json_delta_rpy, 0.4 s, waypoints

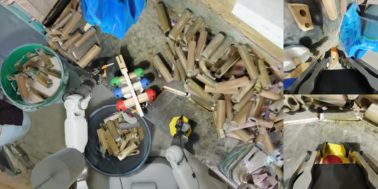R 460 -294 10, 62 -39 -68, -53 -85 0, 50. L 777 217 191, 73 -39 -56, 67 25 70, 16. Camera 518 -3 1321, 8 0 -100, -2 -100 0

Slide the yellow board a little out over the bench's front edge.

{"right": {"position": {"x": -28.1, "y": 23.3, "z": -6.2}, "rotation": {"roll": 0.6, "pitch": 1.0, "yaw": 5.9}, "grip": 0.49}, "left": {"position": {"x": 0.2, "y": 0.0, "z": 0.2}, "rotation": {"roll": 0.0, "pitch": 0.0, "yaw": 0.1}, "grip": 0.00}}
